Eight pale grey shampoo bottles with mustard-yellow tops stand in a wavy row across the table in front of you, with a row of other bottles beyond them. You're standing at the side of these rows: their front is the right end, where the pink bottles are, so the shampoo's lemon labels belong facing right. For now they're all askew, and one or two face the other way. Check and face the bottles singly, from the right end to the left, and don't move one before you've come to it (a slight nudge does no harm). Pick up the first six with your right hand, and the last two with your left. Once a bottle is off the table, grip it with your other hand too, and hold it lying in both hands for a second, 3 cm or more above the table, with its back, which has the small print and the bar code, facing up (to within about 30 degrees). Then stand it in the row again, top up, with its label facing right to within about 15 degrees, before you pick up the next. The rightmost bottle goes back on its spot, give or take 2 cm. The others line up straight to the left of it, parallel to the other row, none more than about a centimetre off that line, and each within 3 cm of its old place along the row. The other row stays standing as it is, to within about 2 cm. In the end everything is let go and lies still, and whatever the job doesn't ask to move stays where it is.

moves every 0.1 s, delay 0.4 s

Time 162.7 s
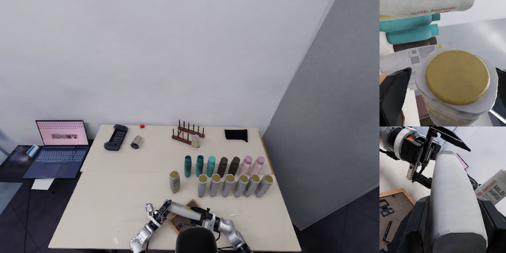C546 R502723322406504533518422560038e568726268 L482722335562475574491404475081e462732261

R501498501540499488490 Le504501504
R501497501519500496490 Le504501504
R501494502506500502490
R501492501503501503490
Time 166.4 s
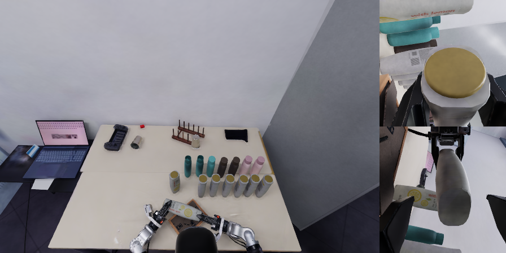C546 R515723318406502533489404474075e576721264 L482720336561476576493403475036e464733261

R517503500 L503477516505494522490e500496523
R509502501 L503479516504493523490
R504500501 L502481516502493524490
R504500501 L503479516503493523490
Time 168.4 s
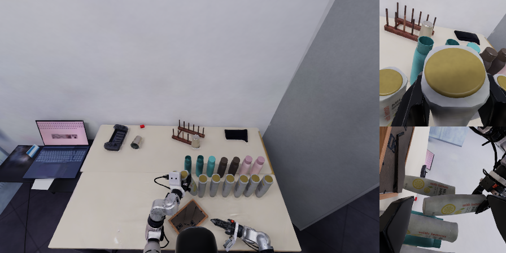C546 R527723315406500533490404473075e582715260 L501695358527529592595475480036e466713299

L489507511502491508490
L489505509502492506490
L488505508502492505490e506503498
L488503508502492504490e506503498
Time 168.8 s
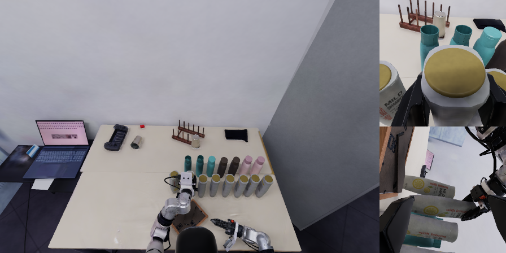C546 R527723315406500533490404473075e582715260 L504703361513535593599491489036e471713300

L487502508502492504490
L486501508502492505490
L488502507502492505490
L489500506502493504490
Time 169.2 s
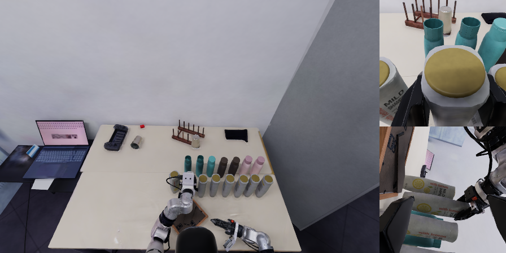C546 R527723315406500533490404473075e582715260 L504707362510537592599496491036e471713299

L488497506503493502490
L489494505503494501490
L490494504503494501490
L490493504503494502490
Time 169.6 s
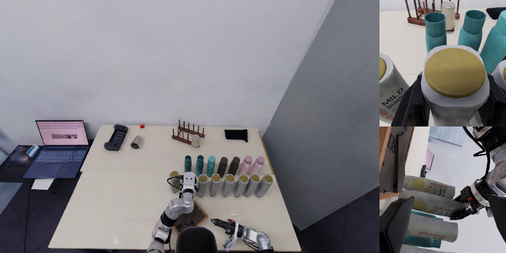C546 R527723315406500533490404473075e582715260 L503709363506538592600500493036e472714299

L489493505503494502490
L491494504503495501490
L495495502502498500490
L497496501
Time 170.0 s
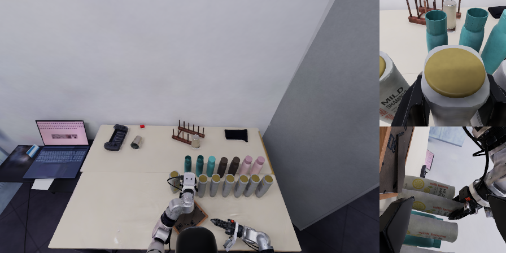C546 R527723315406500533490404473075e582715260 L503709363505538592600500494036e472714299

L499497500
hold
hold
hold
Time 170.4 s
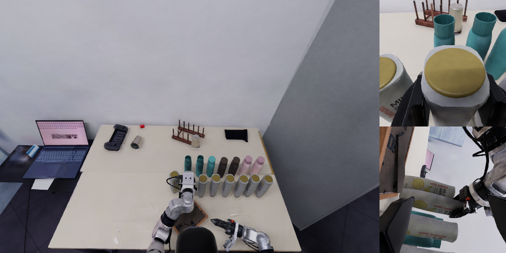C546 R527723315406500533490404473075e582715260 L501708364502536593600501498036e472714299

hold
L500507501501497500490
L499515502502494501490
L498517502502495501490
L500515500
L502509500
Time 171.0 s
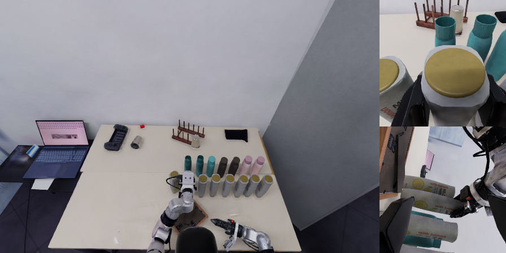C546 R527723315406500533490404473075e582715260 L500708364501535594600501499036e472714299

L501507500
L500505500500499500517
L499505500499499500517
L499505500499499501513
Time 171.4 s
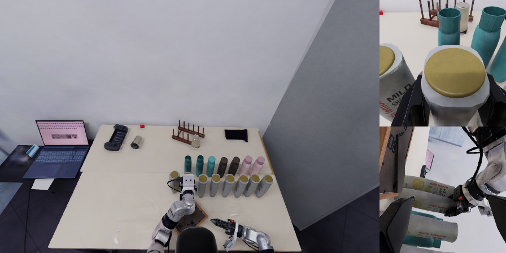C546 R527723315406500533490404473075e582715260 L500712365497534594600502503036e472716297

L500506499
L500507499
L500507499
L499506499
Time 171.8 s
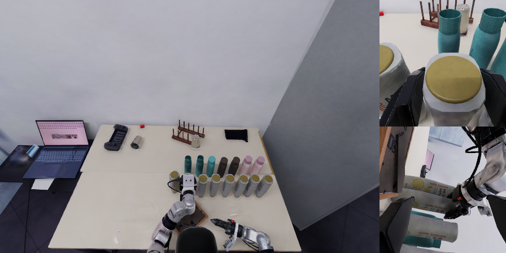C546 R527723315406500533490404473075e582715260 L500712365496532595600501503052e472717297

L500499491
L500493484
L502485473
L502481467
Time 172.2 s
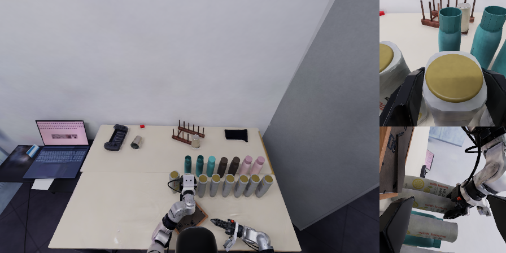C546 R527723315406500533490404473075e582715260 L500713365496533594600502504052e473717296

L502485475
L498475488505505497500e512500499
L495463497510508495500e505495505
L489463502510509496507
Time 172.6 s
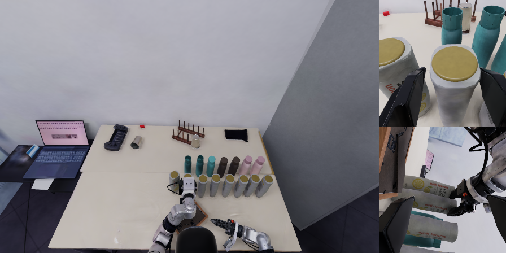C546 R527723315406500533490404473075e582715260 L500709357494533594600503505052e475718296

L484471505507508498507
L483486505501508499500
L481494504499508500500
L480503503496508501500e464493502
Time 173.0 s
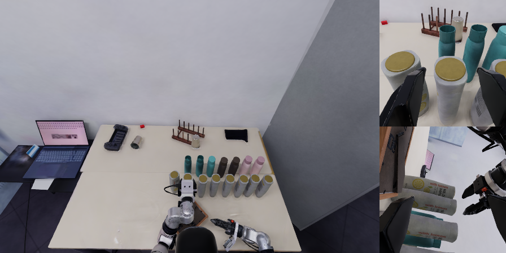C546 R527723315406500533490404473075e582715260 L498698355501524597600499500055e476717296

L480508502495509502500e459492498
L483514500492510501500
L489517498491511501500
L492512498494507500500
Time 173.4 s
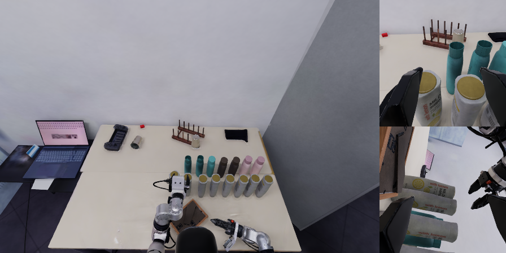C546 R527723315406500533490404473075e582715260 L489694357507523597600500493059e468714298

L494513499494506500500e476495492
L495513499494506500500e475494491
L496514499494506500500
L502511499495505499500
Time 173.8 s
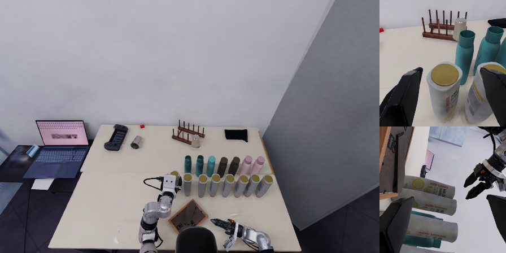C546 R527723315406500533490404473075e582715260 L483699357515531594599502484059e457712296

L500508500496503499500
L499508501496503500500e489494496
L498509502496503500500e487493496
L498510502495503500500
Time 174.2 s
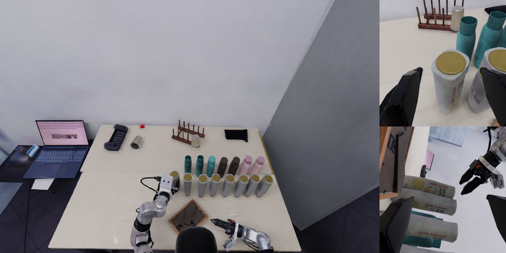C546 R527723315406500533490404473075e582715260 L481703356520537591597502477059e450711294

L500510502495503499500
L498506501496501500500
L498502501
hold
